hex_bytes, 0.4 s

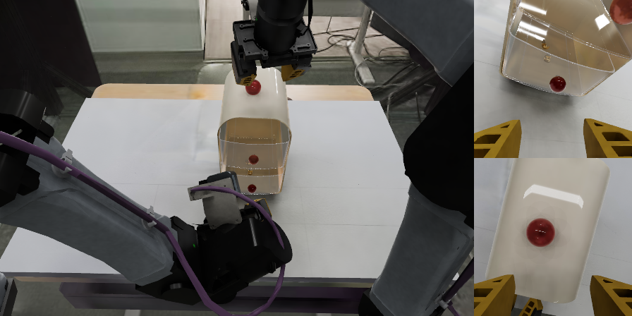R 47 292 450, -5 94 35, 98 -2 20, 50. L 14 488 336, 21 39 90, 90 -43 -3, 41. Camera 559, 0 73 68, 100 0 0

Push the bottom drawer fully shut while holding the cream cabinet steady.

7FE8027F97F97FD8047387FA80080080A8057FE8BF
